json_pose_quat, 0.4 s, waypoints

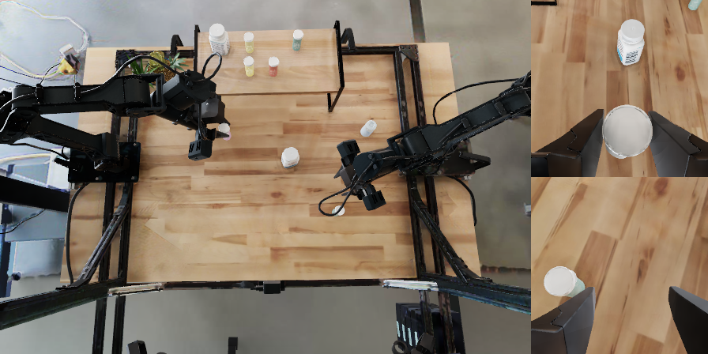R -97 -195 108, -19 52 -83, 94 35 0, 47. L 28 112 213, -4 -64 -77, -100 5 1, 27. Camera -261 15 983, 21 0 -98, -2 -100 0
{"right": {"position": [-0.097, -0.195, 0.108], "rotation": [0.240, -0.545, -0.786, -0.167], "gripper": 0.047}, "left": {"position": [0.028, 0.112, 0.213], "rotation": [0.250, 0.648, -0.682, 0.231], "gripper": 0.027}}

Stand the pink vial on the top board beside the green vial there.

{"right": {"position": [-0.151, -0.221, 0.085], "rotation": [0.263, -0.456, -0.838, -0.144]}, "left": {"position": [0.133, 0.061, 0.266], "rotation": [0.229, 0.703, -0.623, 0.255], "gripper": 0.010}}
